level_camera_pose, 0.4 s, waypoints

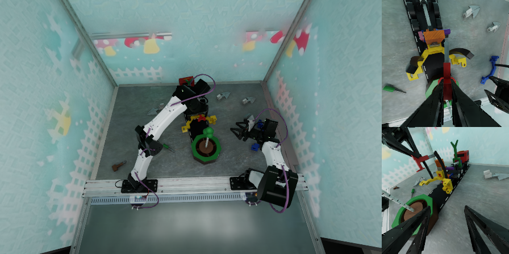R 238 797 434, -75 33 57, 65 25 71, 60. L 37 731 492, 25 92 30, 96 -27 6, 12. Camera 953, -1 88 48, 100 1 0
R559699358425533557565525571060 L509683373525592530596473506012

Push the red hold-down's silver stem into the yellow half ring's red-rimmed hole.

R559699358425533557565525572059 L511703368496596529597498523000
